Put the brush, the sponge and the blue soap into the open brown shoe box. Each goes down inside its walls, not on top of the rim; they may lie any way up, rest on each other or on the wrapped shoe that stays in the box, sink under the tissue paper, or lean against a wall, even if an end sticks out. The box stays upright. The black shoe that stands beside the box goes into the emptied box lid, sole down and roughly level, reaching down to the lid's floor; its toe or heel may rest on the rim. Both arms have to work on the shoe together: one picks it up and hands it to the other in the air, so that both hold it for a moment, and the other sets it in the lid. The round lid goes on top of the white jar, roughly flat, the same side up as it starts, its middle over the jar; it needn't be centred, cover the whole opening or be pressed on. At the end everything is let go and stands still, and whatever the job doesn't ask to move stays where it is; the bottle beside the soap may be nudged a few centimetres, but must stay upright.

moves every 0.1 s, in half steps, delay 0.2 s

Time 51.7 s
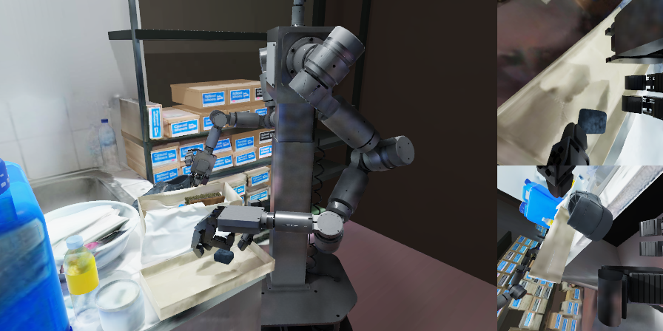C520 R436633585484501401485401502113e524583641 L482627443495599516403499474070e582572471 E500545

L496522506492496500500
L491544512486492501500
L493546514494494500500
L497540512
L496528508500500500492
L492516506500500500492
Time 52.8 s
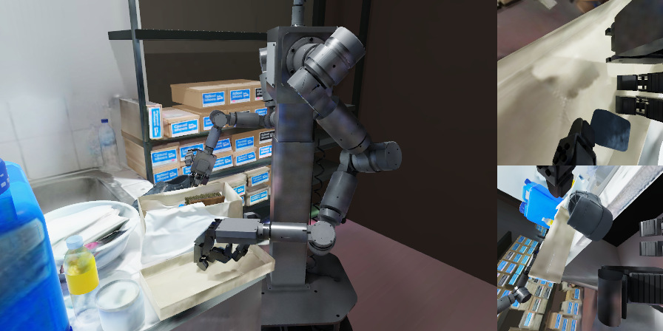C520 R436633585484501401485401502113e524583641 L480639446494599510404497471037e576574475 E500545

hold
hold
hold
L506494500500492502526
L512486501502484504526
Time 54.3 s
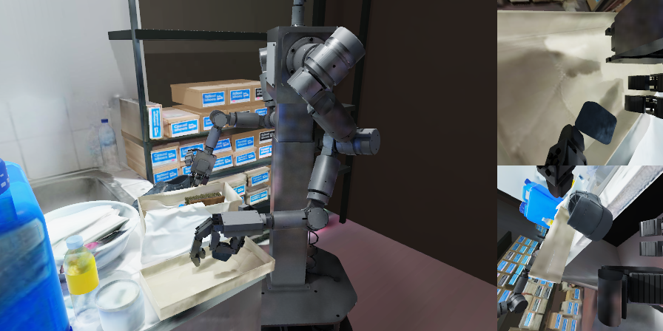C520 R436633585484501401485401502113e524583641 L478636450485598510419493442079e567567495 E500545

L479502477
L481500479e501514480
L491500487e505508486
hold
hold
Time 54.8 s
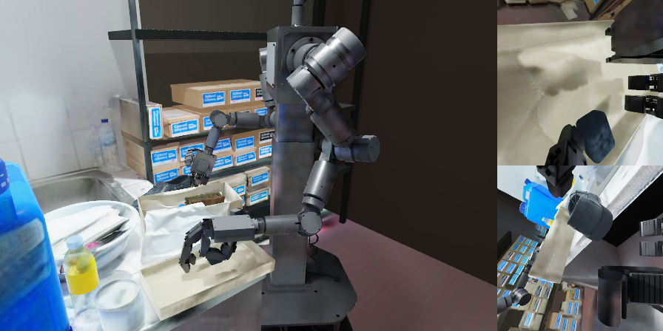C520 R436633585484501401485401502113e524583641 L473636443485598509419493442079e566571491 E500545

hold
L505504512496496498489
L511506523494494498489
L509508525496492498489
L507510522494492496488
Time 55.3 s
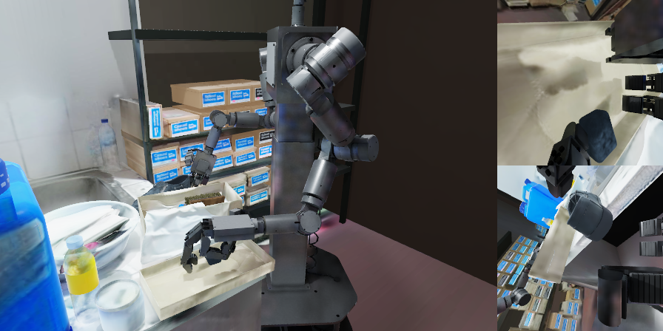C520 R436633585484501401485401502113e524583641 L473636445485599507420492441067e565570492 E500545

L499510512496496498490
L492510500500498500488
L494506496500500500493e511506487
L498504500500500500491e517504487
L500504502500500500489
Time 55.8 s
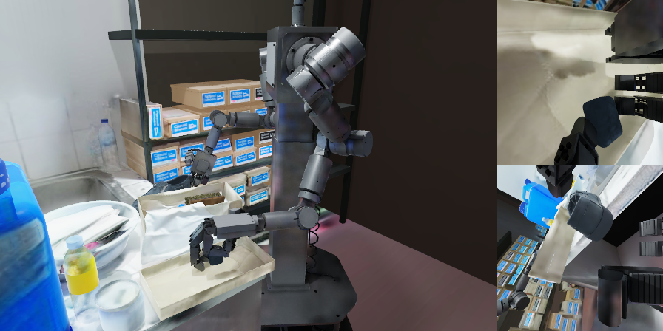C520 R436633585484501401485401502113e524583641 L473638448486599504422491438036e563568497 E500545

L500502500500500500489
hold
hold
hold
hold
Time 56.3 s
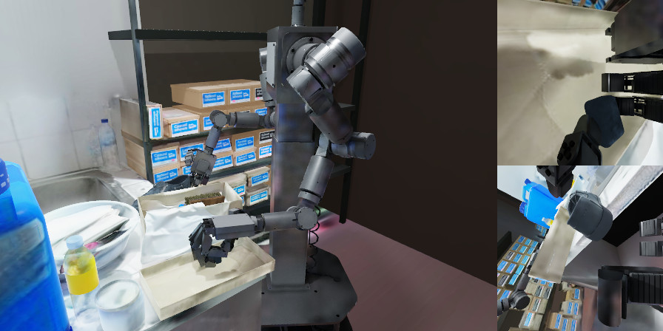C520 R436633585484501401485401502113e524583641 L473639448486599503422491438022e565568495 E500545

hold
L500482496500506498500
L502464492500510498500
L500456494498512498491
L496452500498514498491
L488448507498518496500
L479448515498520496500
L458442536496530496500
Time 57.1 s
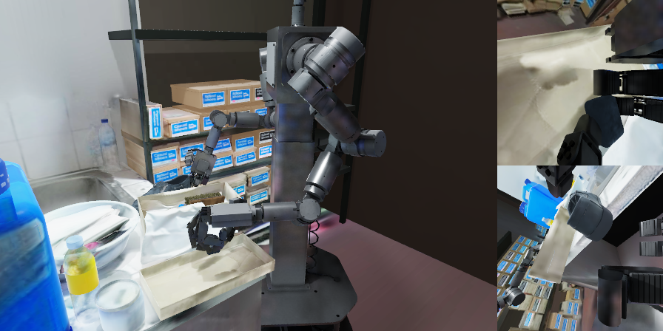C520 R436633585484501401485401502113e524583641 L472628448488599505416493447012e572567491 E500545

L441438553496540494500
L430448562496546492500
L422456570494550492500
L418466571492550494500
L418472573494550494500
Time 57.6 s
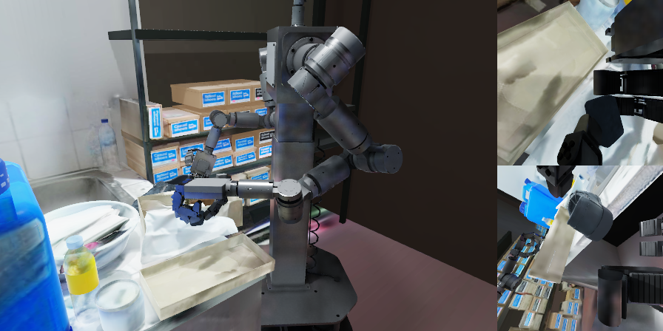C520 R436633585484501401485401502113e524583641 L458613461497600509402499479012e575574473 E500545

L418490575494548494500
L417504577494546496500
L432524568498538496500
L445536557498530496500
L463538544500522496500
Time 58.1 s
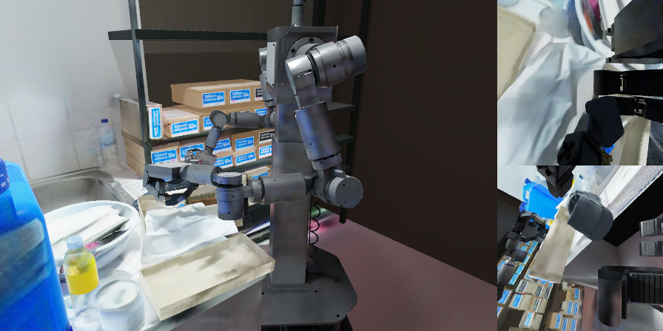C520 R436633585484501401485401502113e524583641 L436610483507600505403505523012e547584450 E500545

L478540531500516498500
L487530521500510498514
L491524514500506500514
L498514506500504500520
L500500502502500498518
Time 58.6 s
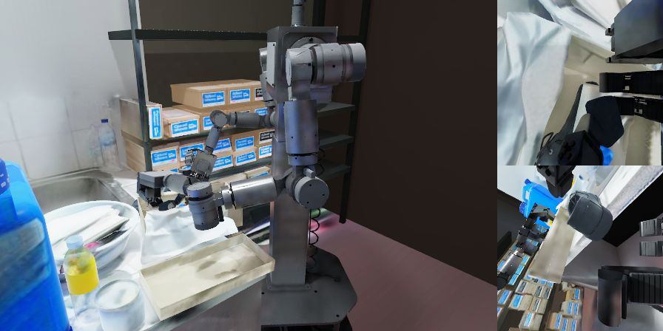C520 R436633585484501401485401502113e524583641 L429621492510599502409509539021e530583450 E500545

L500498500500500500520
L500498500500500500516
L500498500500500500506
hold
hold
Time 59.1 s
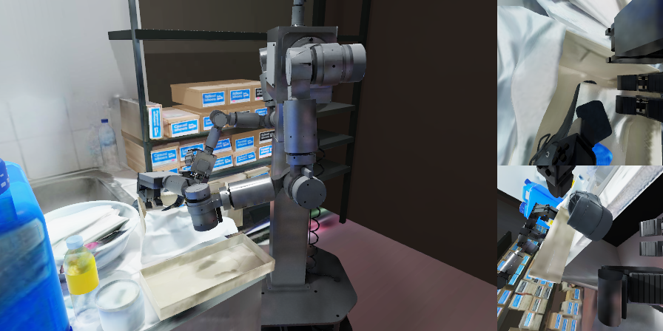C520 R436633585484501401485401502113e524583641 L429621493511599503409509540047e529583450 E500545

hold
R497502478498500500495 L504476506
R494504454498500502495 L509452511
R491504441e499488438 L511432525498500504500
R491506435e498482428 L510420537496500504500
R493502444498502500500 L506424538492502508526
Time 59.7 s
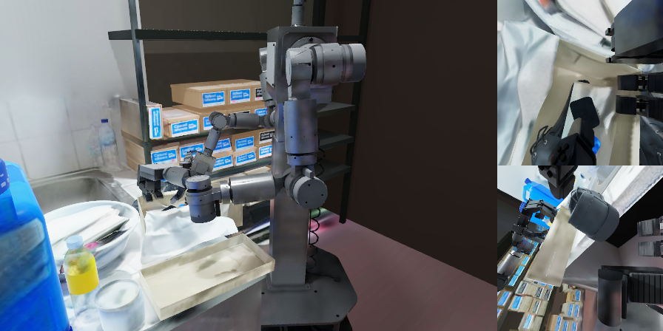C520 R435634579484500401486401503107e523582637 L430613495510599503409508540047e530583450 E500545

R494500458 L502430538487504511526
R494500470500502500491 L502434542487504511538
R495500478500500500491 L500436542489502513529
R499504490500500500486 L500432546489502513524
R498504498500500500483 L499428550487504513515
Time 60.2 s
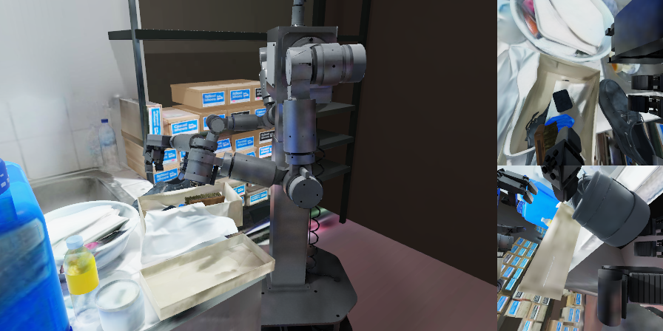C520 R434634567483499402486401503097e522579626 L432594506503600494409505542093e529582452 E500545

R500504500500500500490 L497430548487502511506
R500502500500500500486 L497432546489502509500
R500504500500500500487 L498448536496502506500
R500502500500500500490 L499464524
R500502500500500500492 L499482512
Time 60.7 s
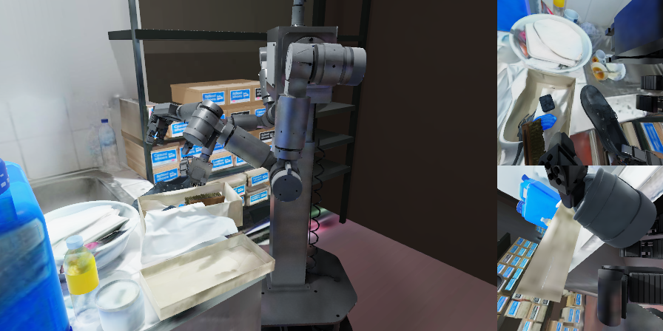C520 R433635566483499402486401504068e521579626 L432576519492599485410500544111e521579462 E500545

R500502500500500500492 L500496502
R502500500500500500492
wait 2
R500482500
R500460500502500498489
R502452500
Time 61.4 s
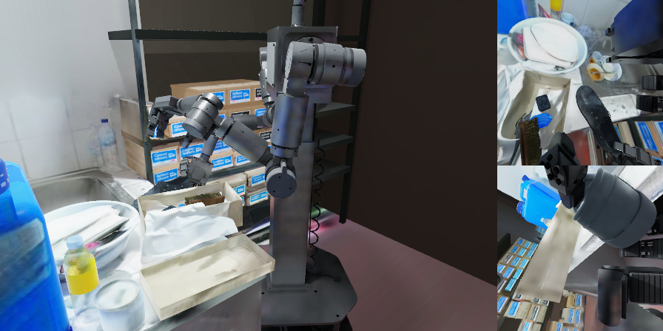C520 R434635566483499402486401503068e521579625 L431572521492599485410500544111e519578465 E500545

R500444498
R504434494
R508424492498498500490
R515418479
R522414467500498502490
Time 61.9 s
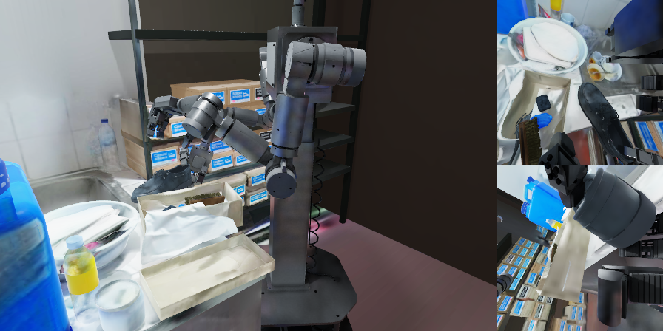C520 R435620566484501401485401502068e521578622 L431572521492599485410500544111e519578465 E500545

R531428448500496502490e485494489
R540444434e480496493
R541462436500496500490
R537472440
R529482453500498500490e486496495
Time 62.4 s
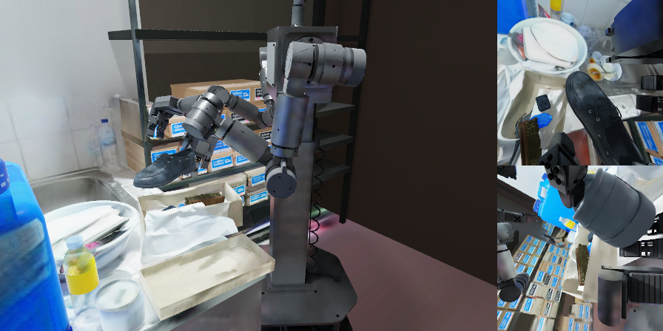C520 R443601553487500401485401502068e518576617 L431572521492599485410500544111e519578465 E500545

R520490467e475500509
R509496484
R502498496
hold
hold
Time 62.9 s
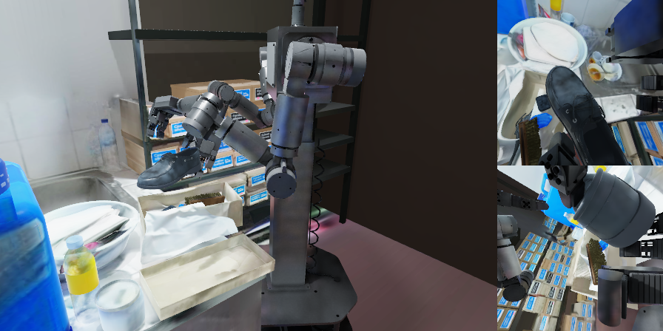C520 R448598544488501401485401501068e516574616 L431572521492599485410500544111e520578465 E500545

L500524500
L500548500498498500500
L502560500
L502560500
L502556500
L502554500
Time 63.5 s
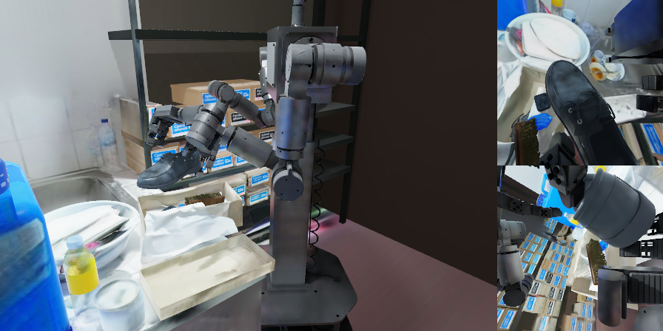C520 R448598544488501401485401501068e516575616 L431581521491598484410499543112e525580464 E500545

L502542500
L502530500
L500516500500500500474
L500504500500500500474
L500502500500500500487
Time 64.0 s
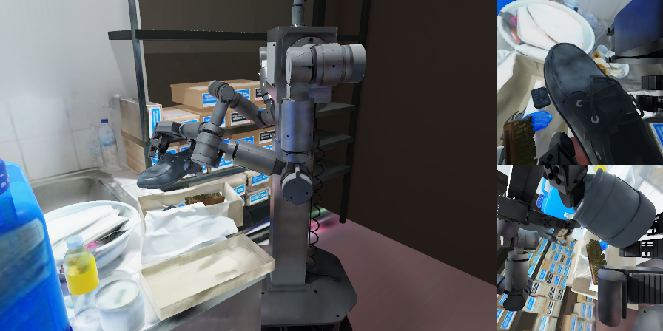C520 R448598544488501401485401501068e516575616 L431592521492598484410499543095e530581462 E500545

L500502500500500500481
L500502500500500500483
L500502500500500500486
L500500500500500500489
L500502500500500500489
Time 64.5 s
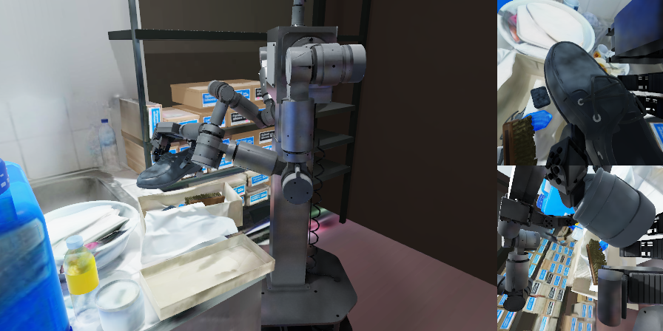C520 R448598544488501401485401501068e516575616 L431592521492598484410499543069e530581462 E500545

L500502500500500500489
hold
R500500500500500500514 L500500500
R502498500500500500507
R502498500500500500527 L498498500
R500500500500500500524e477504517 L500500498
R500500500500500500527e475504521 L500500498
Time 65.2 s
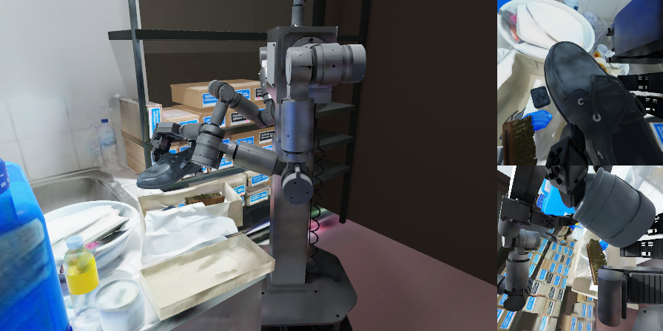C520 R448597544488501401485401501072e516575616 L431593521492598484410499543069e530581462 E500545

R500500502502498500521
R503500522500500500508 L500498500
R506500544 L500498500
R504504568 L509492476502500500490
R501504584 L521486453
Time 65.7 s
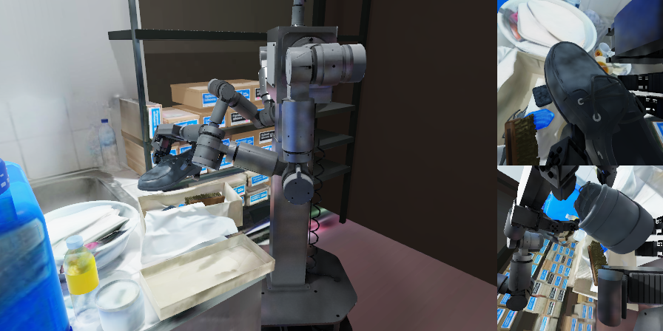C520 R448596546488499401487401502101e514576620 L432594520493598483410501543069e531582461 E500545

R496504580 L534488428
R492504572 L545490410500502500490
R493502554e515506513 L547500402500508500490
R494500540e518502495 L547508400500514500490
R497498518 L547514402500518500490
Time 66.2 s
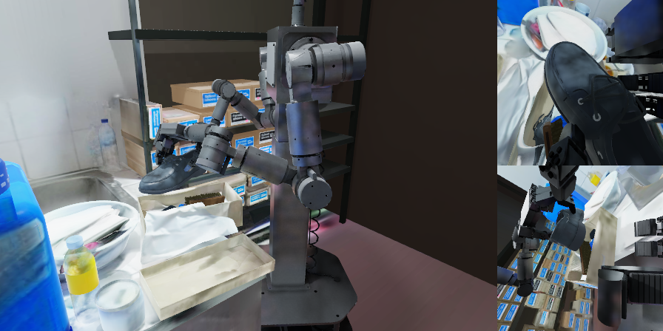C520 R448597567488500401486401502101e516581631 L439590503492599485411499545069e536583449 E500545

L547520402500518500490
R500496498 L547526404500518498490
R498496498e505496482 L549530406500520498490
R498496498e509496478 L549534406500520500490
L547538408500518498490
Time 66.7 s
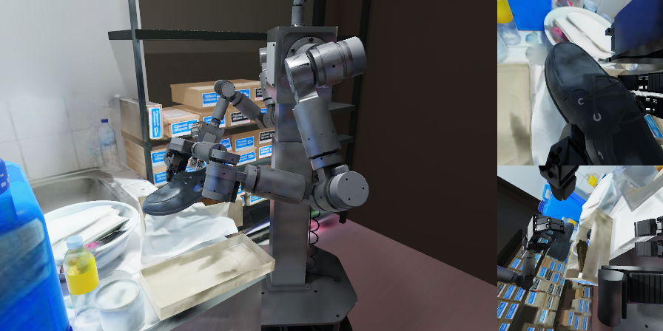C520 R447598571488500401486401501101e520581630 L452595477489598486419499559069e545580427 E500545

L547542410500516498490
L545544412500514498490
L545552414500508498490
L544558418
Re509496484 L538562432
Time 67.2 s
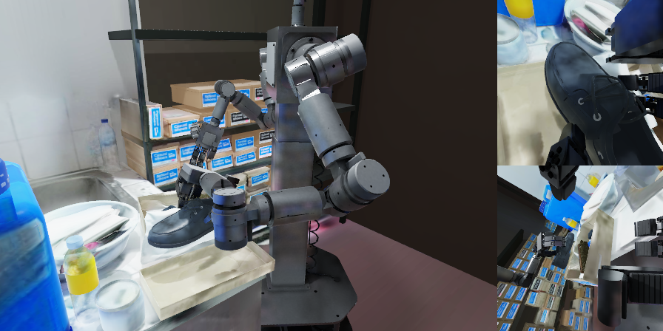C520 R447597570488500401486401502101e521580628 L464606452486598488429499570069e550574414 E500545

Re509496486 L533568442
L524560463
L515550483
L508540492
L504532498
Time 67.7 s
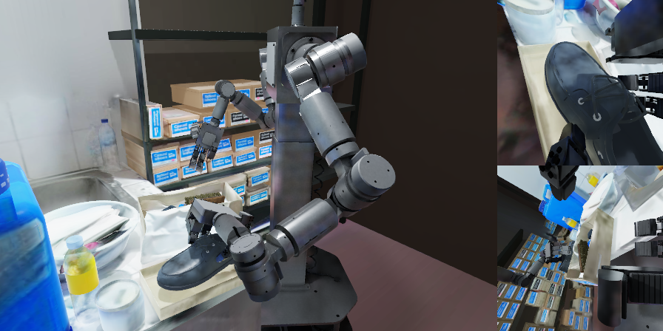C520 R447597570488500401486401502101e522580626 L473623436487598487429500571069e552572411 E500545

L502516500
hold
hold
hold
L500500500500500500514
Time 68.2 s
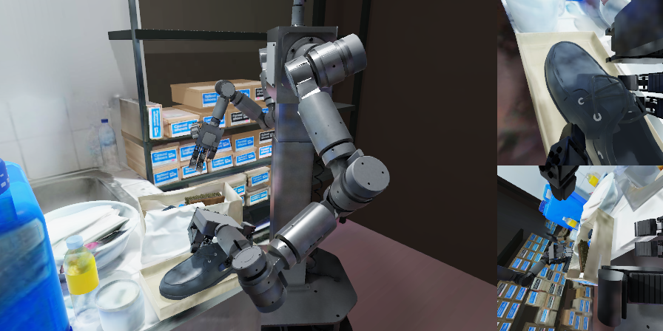C520 R447597570488500401486401502101e522580626 L474629435487598488429500571069e550573412 E500545

L500500500500500500507
L500498500500500500525
L500498500500500500523
L500500500500500500525
L500500500500500500520
